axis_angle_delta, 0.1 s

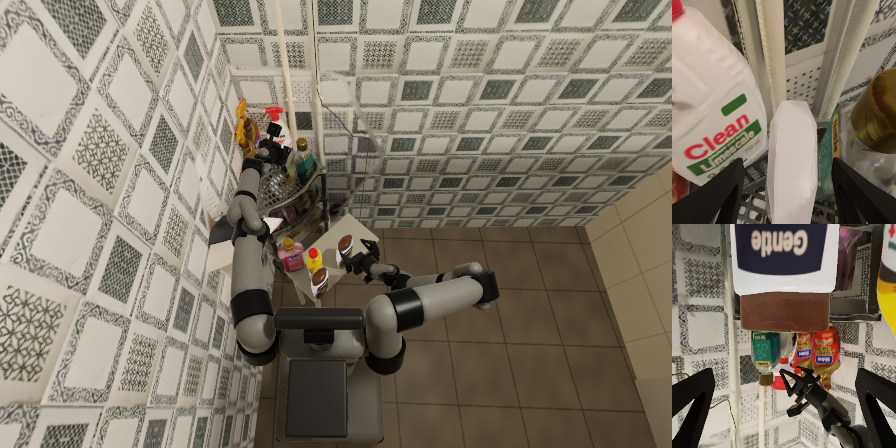R 357 -89 77, 77 53 -36, -56 83 1, 89. L 713 169 203, 75 -37 -55, -44 -90 1, 53. Camera -158 -35 1229, 47 0 -88, 0 -100 0

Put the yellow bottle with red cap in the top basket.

right position: 0.0 0.0 0.0; gripper: 9.0
left position: -0.1 -0.1 -0.2; rotation: 0.99 0.15 -0.01 0.4; gripper: 5.5
